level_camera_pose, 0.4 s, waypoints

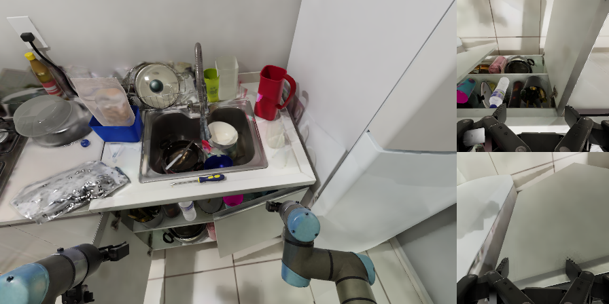R 211 835 355, 7 84 53, -99 -1 14, 87. L -339 684 166, -4 89 45, -99 0 -11, 88. Camera 1106, 0 81 59, 100 0 0
R553709339507584553401499514087 L415671291496589545401500489088

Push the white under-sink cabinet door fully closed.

R548709342506583555401500511088
